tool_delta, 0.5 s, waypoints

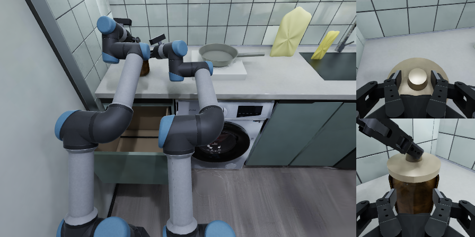R -195 506 1001, -70 40 60, 65 0 76, 60. L -277 458 1054, 17 62 77, 98 0 -22, 50. Camera 1496, -2 73 68, 100 2 0

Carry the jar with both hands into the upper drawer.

R499499513500500500499 L496503508500499500501
